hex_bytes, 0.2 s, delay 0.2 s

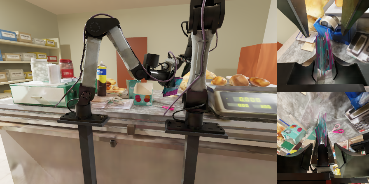R 232 49 722, -13 94 32, 44 34 -83, 62. L 196 113 733, 85 13 51, 44 37 -82, 32. Camera 243, 0 22 97, 100 0 0

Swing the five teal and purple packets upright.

8078008FB7F07FF810495800800800800800800FFF
